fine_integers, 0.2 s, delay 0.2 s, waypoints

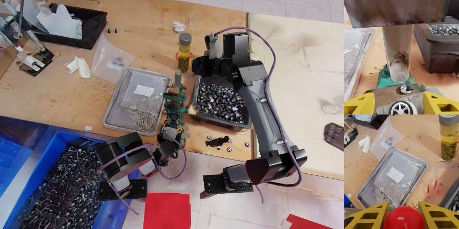R 380 -98 360, 65 51 -57, 35 -86 -37, 25. L 252 -4 86, 92 -32 -23, -33 -94 -1, 42. Camera -93 22 884, 46 -3 -89, -6 -100 0
37979,-9840,35968,-24004,-2394,-10690,2489,25227,-370,8632,22829,-4016,18069,4163

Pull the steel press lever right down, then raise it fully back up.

26248,-7416,40467,-23574,-8782,-12021,1839,25158,-358,8574,22868,-4125,17953,4140
